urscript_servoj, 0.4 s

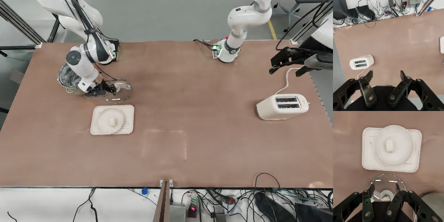R joints 4 -4 14 -149 4 149 9, 419 -384 128, 2 2 -100, 14 -99 -2, 66. L joints 5 -3 -15 -86 1 86 -1, 533 448 515, 3 1 -100, -13 -99 -1, 84. Camera 827 29 935, -34 -2 -94, 0 100 -2
servoj([0.0756, -0.0729, 0.2374, -2.6074, 0.0647, 2.5924, 0.1498]) # right
rq_move(56) # right
servoj([0.0936, -0.0488, -0.2703, -1.5067, 0.0124, 1.5073, -0.0221]) # left
rq_move(1) # left

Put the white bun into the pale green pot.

servoj([0.0595, 0.0781, 0.2097, -2.3961, -0.0220, 2.5016, 0.1553]) # right
